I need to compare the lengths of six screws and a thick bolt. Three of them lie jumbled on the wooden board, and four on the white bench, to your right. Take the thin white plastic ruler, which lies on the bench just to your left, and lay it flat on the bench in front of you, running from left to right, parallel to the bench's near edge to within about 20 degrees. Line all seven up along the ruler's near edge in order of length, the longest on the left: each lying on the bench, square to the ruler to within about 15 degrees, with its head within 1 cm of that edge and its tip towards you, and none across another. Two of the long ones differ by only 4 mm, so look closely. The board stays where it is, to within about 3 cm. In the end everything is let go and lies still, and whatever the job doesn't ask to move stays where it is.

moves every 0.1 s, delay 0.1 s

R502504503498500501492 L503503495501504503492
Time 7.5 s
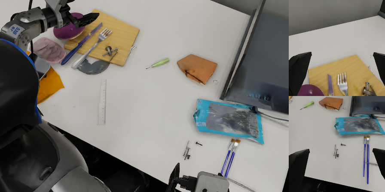C570 R529640255518557580597502477082e494640206 L463647366574531560563499423082e413653307

R504509507497500502492 L505506491502507506492
R506512508495500502495 L507508487503510508495
R505510507496500502500 L507506489503509507500
R505510507495500502491e506492497 L507506489503509507491
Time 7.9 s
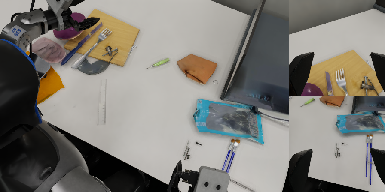C570 R529643257515561578597505478074e496639206 L464650364576535555557504418075e411652307

R506511507495500502491e507492497 L507507488503509508491
R503511510496498503494 L506508486503510509495
R503509508497499502500 L505506489503508507500
R503510507496499502491 L505506489503509507492
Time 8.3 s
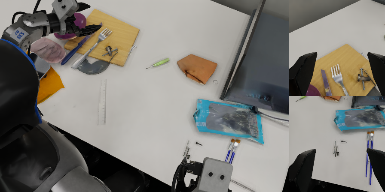C570 R531647259514565575597506477066e498637206 L466652359578541547547511412067e408651307

R503511508495500502491 L505507488503509507492
R504512509495500502495 L505508487503511509495
R503509506496500501500 L504505490502508506500
R504509505496500501491 L503505491503508507491
